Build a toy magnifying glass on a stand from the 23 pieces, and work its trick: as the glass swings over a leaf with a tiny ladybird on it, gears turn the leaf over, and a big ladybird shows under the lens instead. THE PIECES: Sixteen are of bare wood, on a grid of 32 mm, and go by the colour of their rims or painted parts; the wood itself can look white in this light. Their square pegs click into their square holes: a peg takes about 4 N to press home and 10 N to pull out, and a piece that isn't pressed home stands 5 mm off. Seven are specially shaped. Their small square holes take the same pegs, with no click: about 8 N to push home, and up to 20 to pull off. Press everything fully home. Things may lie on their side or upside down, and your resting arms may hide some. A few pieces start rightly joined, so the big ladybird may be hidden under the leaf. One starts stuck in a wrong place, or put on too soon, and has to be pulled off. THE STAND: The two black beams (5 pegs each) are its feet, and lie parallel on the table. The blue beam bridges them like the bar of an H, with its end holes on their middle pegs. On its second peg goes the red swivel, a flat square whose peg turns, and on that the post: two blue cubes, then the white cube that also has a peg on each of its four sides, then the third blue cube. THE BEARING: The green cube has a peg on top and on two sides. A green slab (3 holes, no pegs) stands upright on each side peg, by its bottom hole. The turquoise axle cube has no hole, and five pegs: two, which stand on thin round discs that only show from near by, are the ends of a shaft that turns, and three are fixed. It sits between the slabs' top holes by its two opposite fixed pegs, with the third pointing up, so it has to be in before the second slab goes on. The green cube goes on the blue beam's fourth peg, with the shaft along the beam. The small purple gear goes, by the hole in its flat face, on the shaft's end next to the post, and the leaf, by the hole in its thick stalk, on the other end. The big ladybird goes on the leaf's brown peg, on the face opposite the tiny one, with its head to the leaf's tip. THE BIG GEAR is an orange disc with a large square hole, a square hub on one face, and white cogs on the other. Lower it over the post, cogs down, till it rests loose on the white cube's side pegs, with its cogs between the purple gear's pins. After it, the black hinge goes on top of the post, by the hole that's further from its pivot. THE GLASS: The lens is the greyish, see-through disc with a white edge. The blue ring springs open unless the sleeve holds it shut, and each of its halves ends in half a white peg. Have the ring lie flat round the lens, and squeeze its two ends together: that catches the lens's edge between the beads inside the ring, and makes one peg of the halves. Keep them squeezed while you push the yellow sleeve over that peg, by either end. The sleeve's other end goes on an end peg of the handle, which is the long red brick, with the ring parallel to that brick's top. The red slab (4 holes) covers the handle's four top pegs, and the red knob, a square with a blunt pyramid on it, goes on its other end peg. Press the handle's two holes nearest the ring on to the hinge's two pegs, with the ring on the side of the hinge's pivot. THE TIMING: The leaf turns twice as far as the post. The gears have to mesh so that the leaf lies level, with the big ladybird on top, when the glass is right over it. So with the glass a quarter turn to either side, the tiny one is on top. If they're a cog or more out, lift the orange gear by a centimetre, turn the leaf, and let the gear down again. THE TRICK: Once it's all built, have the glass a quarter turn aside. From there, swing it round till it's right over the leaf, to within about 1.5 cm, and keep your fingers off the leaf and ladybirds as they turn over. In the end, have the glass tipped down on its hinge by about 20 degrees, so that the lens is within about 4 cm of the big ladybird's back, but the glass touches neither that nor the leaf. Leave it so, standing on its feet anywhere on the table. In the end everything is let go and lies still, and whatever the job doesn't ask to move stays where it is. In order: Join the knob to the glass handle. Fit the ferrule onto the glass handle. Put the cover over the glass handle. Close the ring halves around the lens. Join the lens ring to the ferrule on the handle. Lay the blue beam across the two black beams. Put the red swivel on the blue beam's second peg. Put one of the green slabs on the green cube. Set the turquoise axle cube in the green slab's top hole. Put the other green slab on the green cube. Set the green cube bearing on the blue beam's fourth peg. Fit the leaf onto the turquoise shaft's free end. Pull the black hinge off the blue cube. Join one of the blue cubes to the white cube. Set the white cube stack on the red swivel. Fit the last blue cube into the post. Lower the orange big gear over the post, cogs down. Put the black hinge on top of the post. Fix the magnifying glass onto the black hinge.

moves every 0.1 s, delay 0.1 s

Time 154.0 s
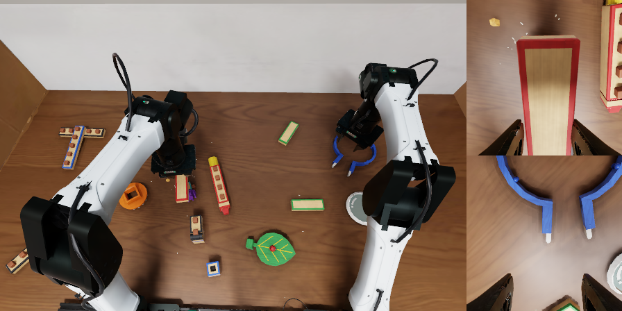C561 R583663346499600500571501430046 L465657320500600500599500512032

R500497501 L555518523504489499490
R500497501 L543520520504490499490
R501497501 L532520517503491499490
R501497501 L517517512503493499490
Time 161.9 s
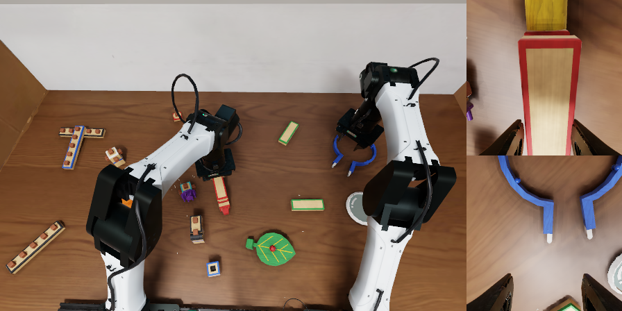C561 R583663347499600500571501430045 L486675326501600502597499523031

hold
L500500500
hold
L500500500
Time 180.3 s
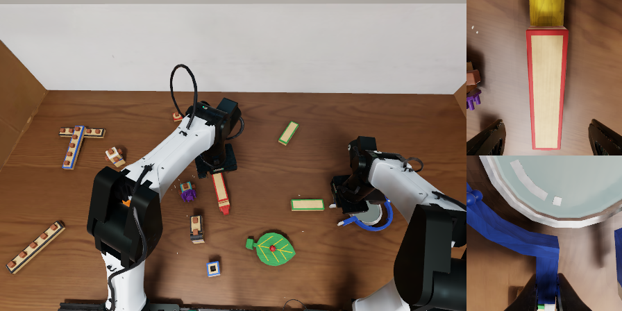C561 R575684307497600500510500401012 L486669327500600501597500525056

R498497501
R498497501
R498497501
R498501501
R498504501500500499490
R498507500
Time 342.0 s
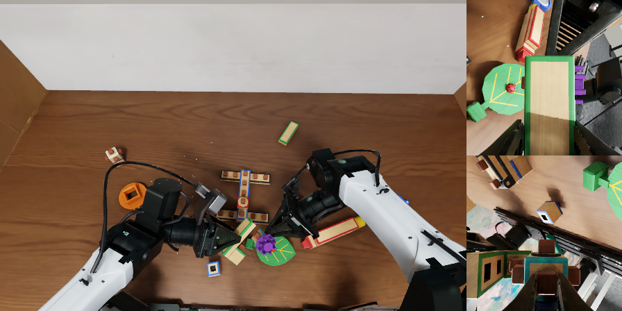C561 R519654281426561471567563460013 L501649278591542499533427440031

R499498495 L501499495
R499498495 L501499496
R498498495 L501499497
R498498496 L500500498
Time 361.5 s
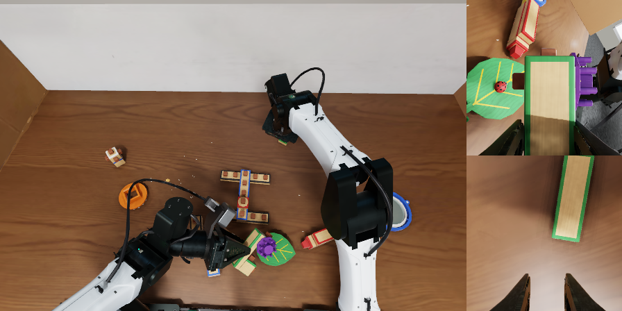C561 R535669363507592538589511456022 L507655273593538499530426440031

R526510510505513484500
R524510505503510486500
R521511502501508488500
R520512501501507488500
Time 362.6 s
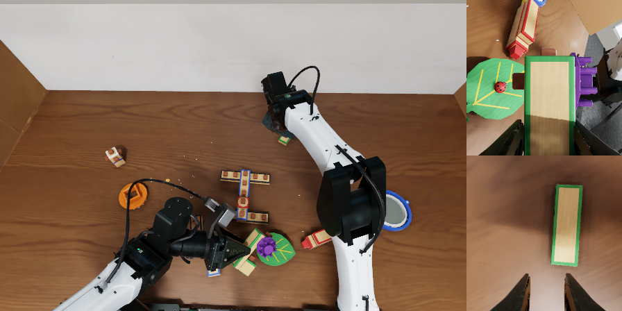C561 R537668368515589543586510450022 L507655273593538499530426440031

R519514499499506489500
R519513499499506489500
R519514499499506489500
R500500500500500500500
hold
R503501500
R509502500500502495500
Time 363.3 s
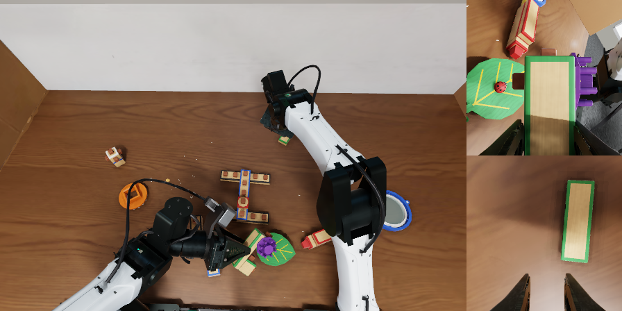C561 R535667368510589544586513452022 L507655273593538499530426440031

R512502500501503493500
R514504499501504492500
R516504499500504491500
R516504499500504491500
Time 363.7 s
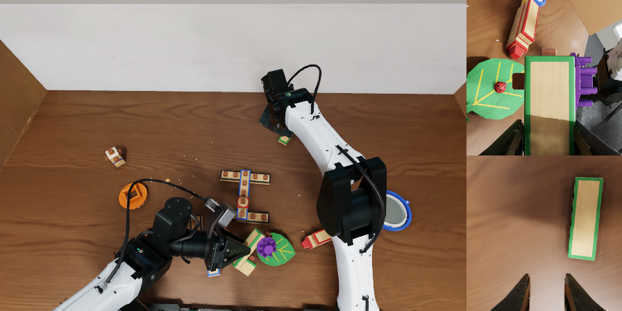C561 R533667368507590544587516453022 L507655273593538499530426440031

R522511497499505488512
R528519495498507485512
R537525495498509480530
R546532496498511476524
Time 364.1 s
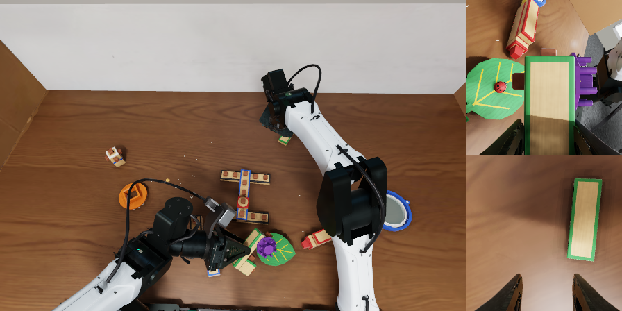C561 R534667368508589544587515452039 L507655273593538499530426440031

R549539498497512476518
R549544499496511478508
R542540501497509482500
R536532502498507484500
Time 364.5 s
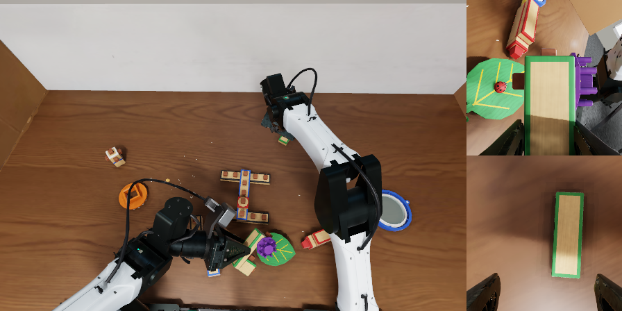C561 R539671370519587545585508449063 L507655273593538499530426440031

R531524499498506486500
R528522495497506486500
R527521494496506487500
R527521494496506487500
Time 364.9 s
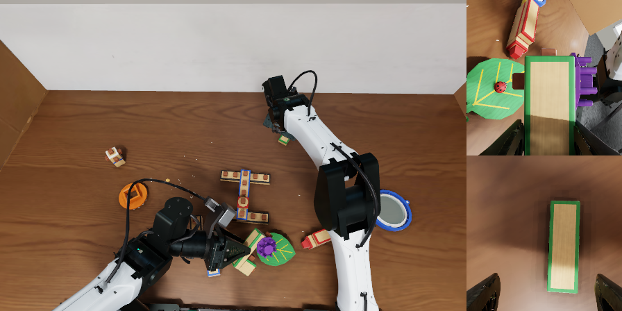C561 R540673372520587546585507448063 L507655273593538499530426440031

R527521494497506487500
R527519494497506487500
R527518494497506487500
R527518494497506487500
R527518494497506487500
R526518494497506487500
R526518494497506487500
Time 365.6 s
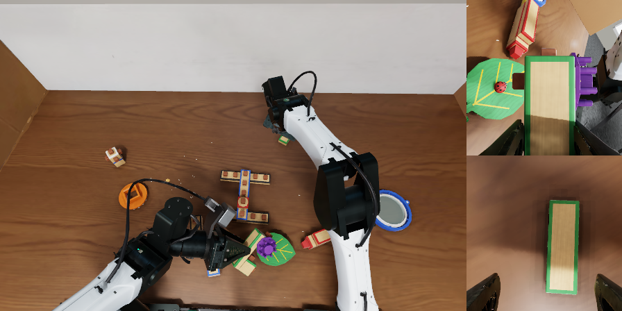C561 R541674372521587545585507447063 L507655273593538499530426440031

R525517494497505488500
R523515494497505489500
R523515494497505489500
R523515494497505490500
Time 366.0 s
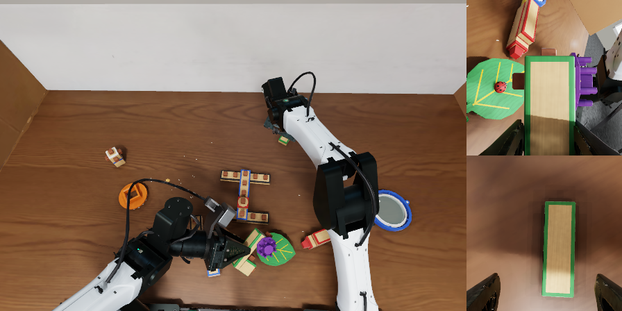C561 R542675372523586545585505447063 L507655273593538499530426440031

R522515494497505490500
R522514494497505490500
R522514494497505490500
R522514494497504490500
R522514494497504490500
R522514494497505490500
R522514494497505490500
R521514494497505490500
R521514494497505490500
R522514494497505490500
R521514495498505490500
R521514495498505490500
R500500500500500500500
hold
R502500500
R507499501501502496500
R509498501501502495500
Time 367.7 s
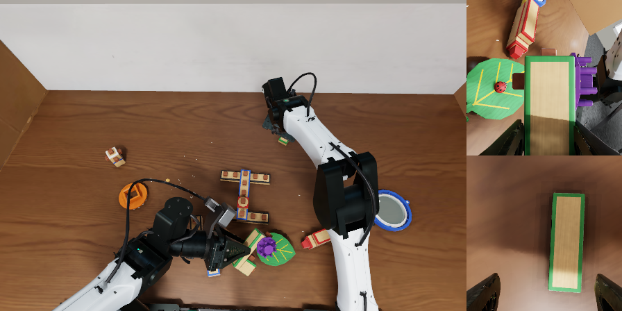C561 R540676371518588544585508448063 L507655273593538499530426440031

R510498501501503495500
R512500501501503493500
R514502500501504492500
R517504499501504491500
R519506499500505490500
R520507498500505489500
R519508497499505490500
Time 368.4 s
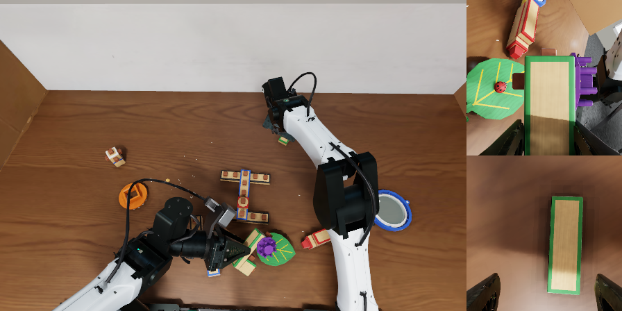C561 R540675372519587544585507448063 L507655273593538499530426440031

R517508497499504491500
R515508497499504492500
R515508497499504492500
R515509497499504492500
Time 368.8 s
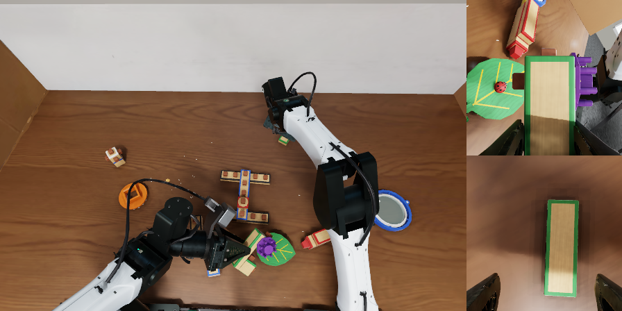C561 R541675372522587545585506447063 L507655273593538499530426440031

R515509497499504492500
R515509497499504492500
R514509497499504492500
R514509497499504492500
R514509497498503493500
R514509497498503493500
R514509497499503493500
R513509497499503493500
R516514495497504492500
R517517493496504491500
R518520492496504491500
R518519492496504491500
R518517493496504491500
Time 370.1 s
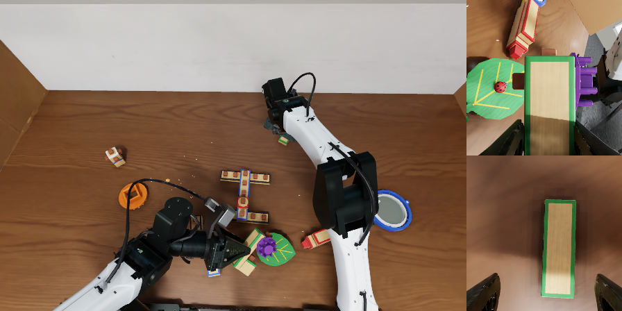C561 R541676372523587544585505447063 L507655273593538499530426440031

R518517493496504491500
R515511495498503492500
R512503498500503494500
R512503498500503494500
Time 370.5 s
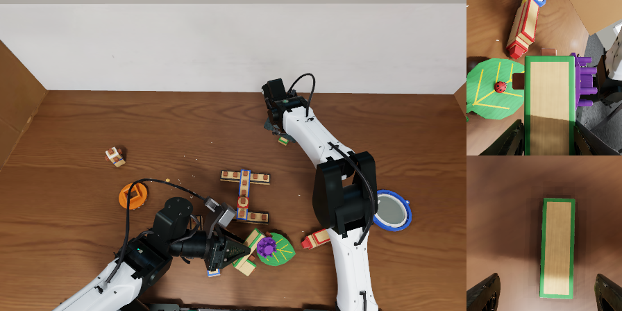C561 R542676372523587544585504447063 L507655273593538499530426440031

R512503498500503494500
R512503498500503494500
R512503498500503494500
R512503498500503494500
R511503498500503494500
R510504498500502495500
R507504498499502497500
R506505497499501498500
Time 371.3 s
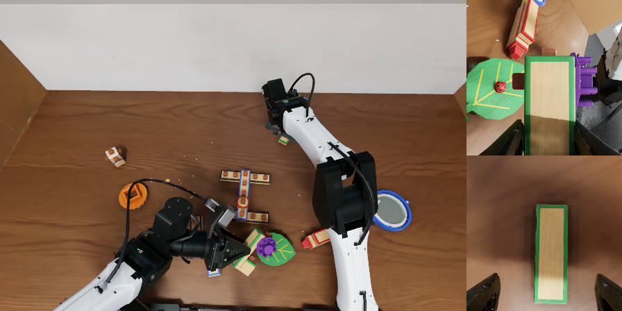C561 R543676372527586544584502446063 L507655273593538499530426440031

R505505497
R505505497
R505504497
R505504497
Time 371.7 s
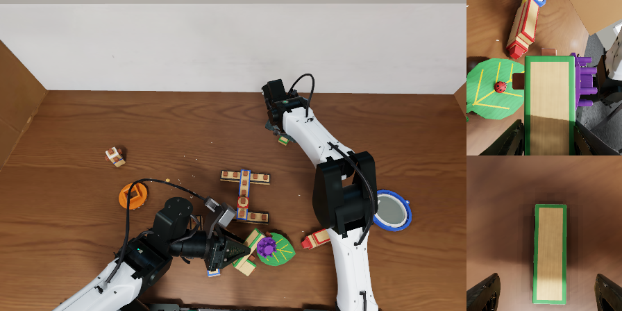C561 R543676372527586544584502446063 L507655273593538499530426440031

R505504497
R505503498
R504502498
R504502498
R505502498
R505502498
R505502498
R505502498
R505502498
R504502498
R503501499
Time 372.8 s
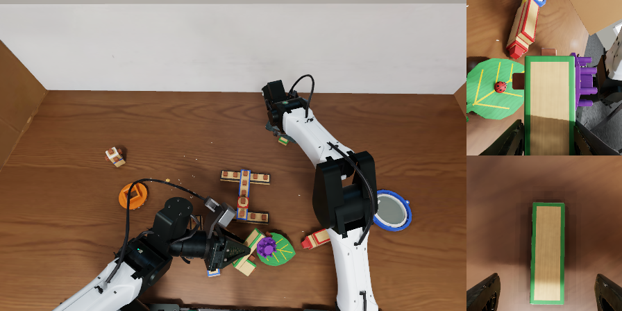C561 R544677371527586544584501445063 L507655273593538499530426440031

R502500500
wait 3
R496500499499499502500
R493501499498499503500
R490501499498498505500
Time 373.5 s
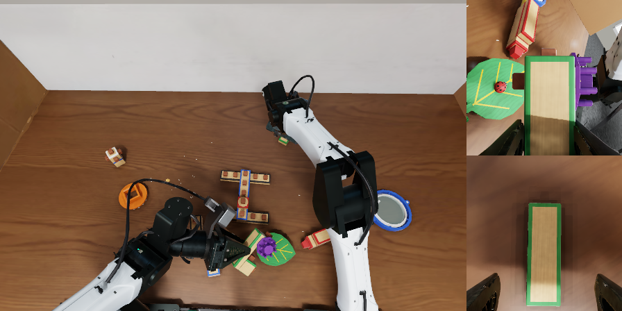C561 R545677371529586543584500445064 L507655273593538499530426440031

R490501500498498505500
R490500501499498504500
R495498502500499502500
R499497503501500500500
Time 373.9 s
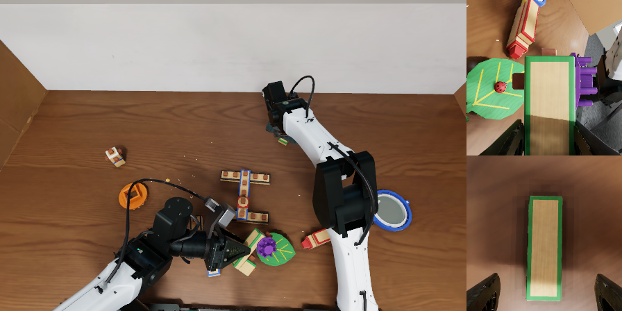C561 R544678370527587542584500446064 L507655273593538499530426440031

R502497504502501499500
R503497504502501498500
R502497503
R501498502
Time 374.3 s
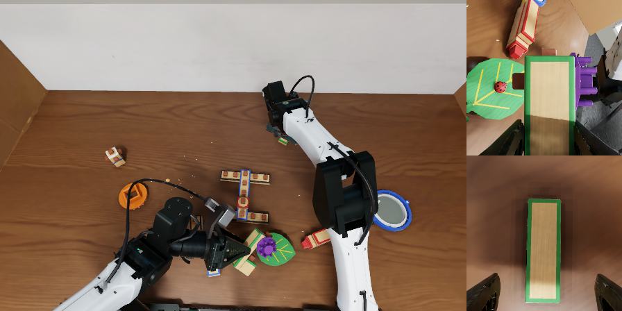C561 R544678370528586542584499445064 L507655273593538499530426440031

R500498502
R500499502
R499499502
R499499502
R499499502
R499499502
R499499502
R499499502
R499499502
R499499502
R499499502
R501500501500501499500
R503502501500501498500
R503502501
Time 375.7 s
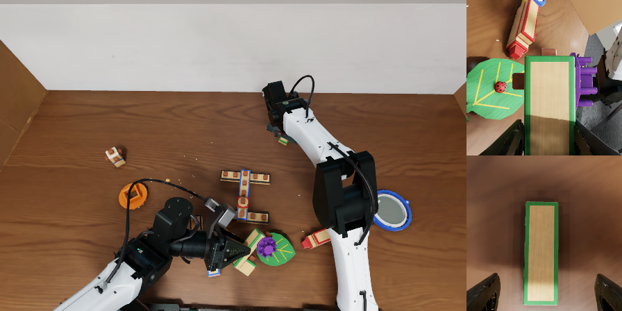C561 R545677371529586542583499445064 L507655273593538499530426440031

R502502501
R501502501
R501503501
R500503500
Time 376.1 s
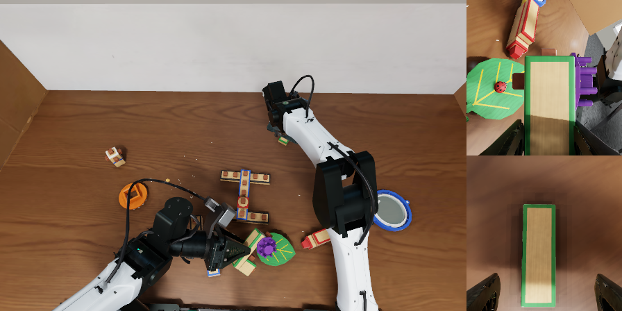C561 R546677371531585542583498444064 L507655273593538499530426440031

R500503500
R500503501
R500503500
R500503500
R500503500
R500503500
R500503500
R500503501
R496505500499499502500
R493506500499499504500
R490506500498498505500
R491505500498498505500
R492504501499499504500
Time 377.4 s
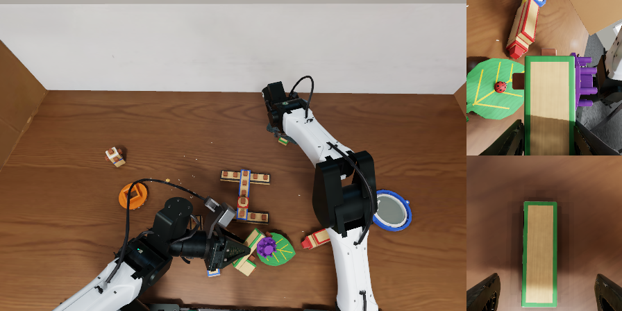C561 R545678371529586542583498445064 L507655273593538499530426440031

R494501501500499503500
R497498501500500502500
R500497501501500500500
R503495501501501499500
R504495501501501498500
R503495501
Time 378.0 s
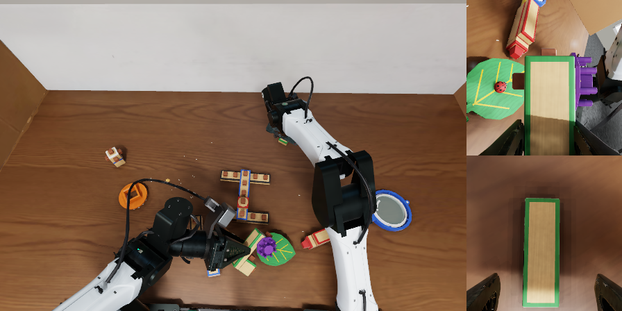C561 R545679370529586541583498445064 L507655273593538499530426440031

R503495501
R501496501
R501496501
R501496501
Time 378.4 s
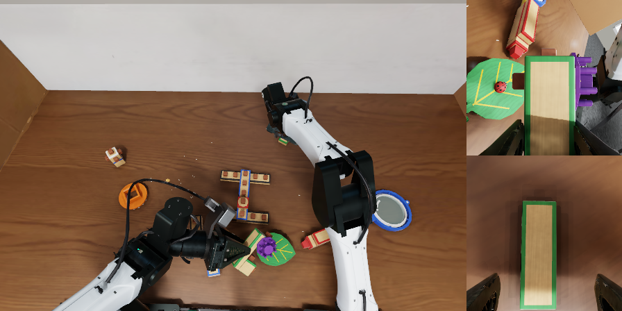C561 R546679371531586542583497444064 L507655273593538499530426440031

R501496501
R501496501
R500496501
R500496501
R499497500
R500497500
R500497500
R499497500
R499497500
R500497500
R499497500
R499497500
R499497500
R500497500
R495496500501499502500
R491496500501498504500
R488495500500498505500
R488495499500498505500
R489495500501498505500
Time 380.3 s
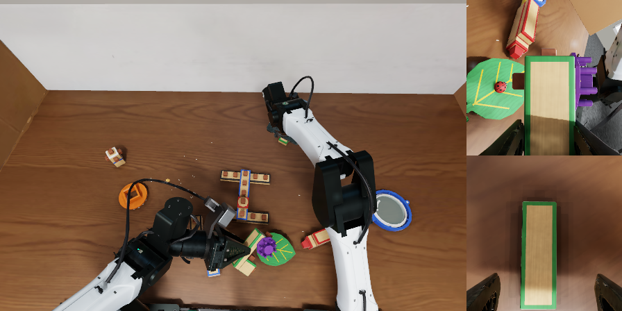C561 R545678371530586542583498445064 L507655273593538499530426440031

R490496500501498504500
R494497500501499502500
R498497500501500500500
R501497500501501499500
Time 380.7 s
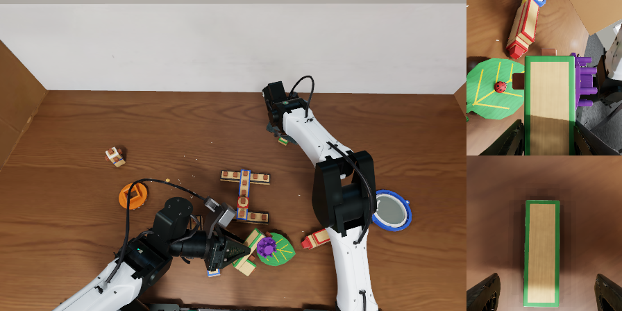C561 R545678371529586541583499445064 L507655273593538499530426440031

R504498500501501498500
R503498500
R502498500
hold
